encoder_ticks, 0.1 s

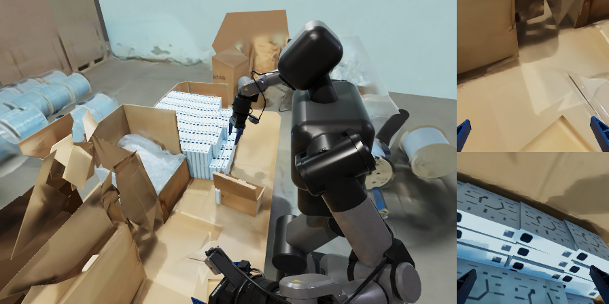R joints -16 -88 23 -102 91 -62 -101, 351 -386 159, 18 16 -97, -47 88 6, 101. L joints 30 24 54 -124 -86 -79 -37, 244 403 239, 75 -34 -57, -41 -91 1, 101. Camera 122 712 909, 18 -78 -60, -97 -22 0
1865,1046,2309,886,3089,1346,902,101,2388,2323,2660,642,1070,1154,1624,101

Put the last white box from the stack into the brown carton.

1911,1001,2257,1012,3027,1375,897,101,2388,2323,2660,642,1070,1154,1624,101
